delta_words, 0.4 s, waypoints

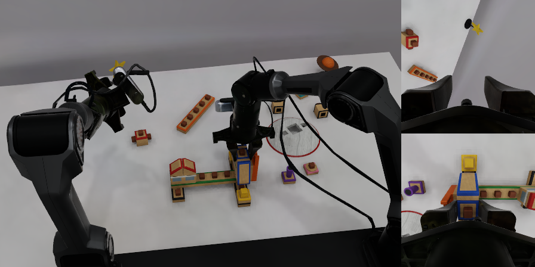R 98 936 799, 0 100 0, -99 0 -11, 31. L -207 809 875, 10 51 86, -43 -76 50, 43. Camera 1047, 0 73 68, 100 0 0

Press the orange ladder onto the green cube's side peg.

R down 5 away 1 cw 1 close 31 L tipaway 0 open 1
